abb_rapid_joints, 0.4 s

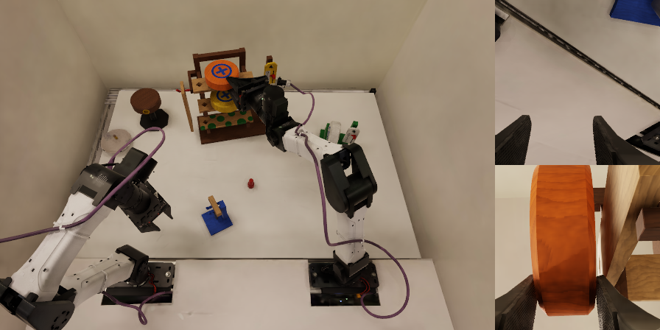R joints 30 115 84 31 0 91, 516 34 295, 86 50 -1, -2 2 -100, 34. L joints -27 56 64 -88 2 -71, 105 211 209, 15 -11 -98, 68 -71 18, 40. Camera -166 -8 964, 50 -1 -86, 0 -100 1
T_ROB_R: MoveAbsJ [30.0,115.2,83.6,31.1,-0.1,91.2], vmax, fine, tool0;
T_ROB_R: g_MoveTo 34.4;
T_ROB_L: MoveAbsJ [-26.6,55.8,64.2,-88.4,2.0,-71.2], vmax, fine, tool0;
T_ROB_L: g_MoveTo 39.5;

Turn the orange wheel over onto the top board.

T_ROB_R: MoveAbsJ [29.9,115.5,83.4,30.5,-0.3,90.8], vmax, fine, tool0;
T_ROB_R: g_MoveTo 0.0;
T_ROB_L: g_MoveTo 39.7;
